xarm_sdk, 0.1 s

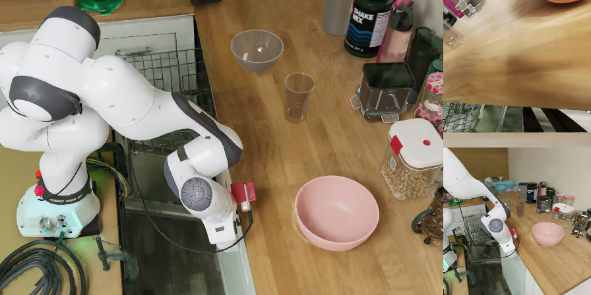R 415 -145 207, 35 36 -87, -3 -92 -39, 24. Camera 206 -950 1436, 13 65 -75, 98 -20 0
arm.set_servo_cartesian([415.3, -145.0, 206.5, -155.5, -18.1, -10.0])
arm.set_gripper_position(241)

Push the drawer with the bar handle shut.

arm.set_servo_cartesian([424.7, -143.7, 205.3, -154.2, -19.0, -11.4])
arm.set_gripper_position(245)
